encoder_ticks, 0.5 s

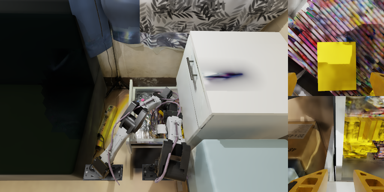R joints -11 78 45 -56 9 -101, 199 -225 389, 0 -16 -99, 100 0 0, 29. L joints -40 148 114 -33 6 9, 434 -221 282, 24 -33 -91, -77 -64 3, 90. Camera -117 -44 1299, 54 -2 -84, 0 -100 2
1923,2931,2556,1412,2155,899,29,1595,3737,3350,1678,2118,2148,90

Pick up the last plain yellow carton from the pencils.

1937,2892,2559,1368,2160,917,30,1584,3775,3384,1688,2105,2142,90
